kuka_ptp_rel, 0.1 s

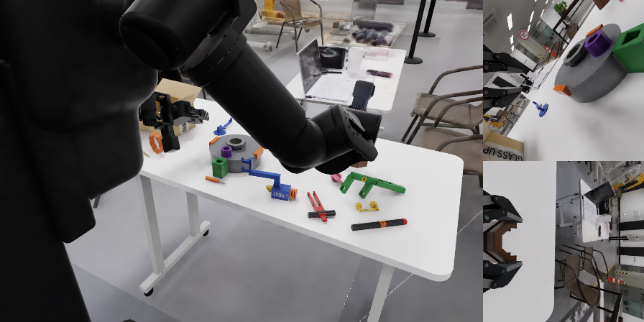R joints -33 -28 29 -64 -40 21 -5, 669 -298 126, 86 8 -50, 10 -100 0, 60. L joints -60 52 -118 -109 -76 50 -31, 477 167 134, 88 -19 -43, -9 83 -55, 23. Camera -345 -555 631, 70 48 -52, 56 -83 -1

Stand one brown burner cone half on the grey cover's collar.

R: PTP_REL {A1 -0.04, A2 0.00, A3 0.02, A4 0.13, A5 -0.03, A6 -0.08, A7 0.07}
R: GRIP(19.0)
L: GRIP(22.3)
